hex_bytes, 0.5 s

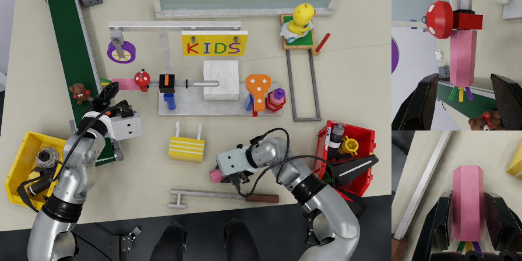R 64 797 122, -64 73 -24, -33 2 95, 29. L -170 652 272, 24 48 84, 1 87 -49, 49. Camera 821, 0 96 28, 100 0 0

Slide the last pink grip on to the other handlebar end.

8B0A7052F5FE6AB480C7180080080080080080065C
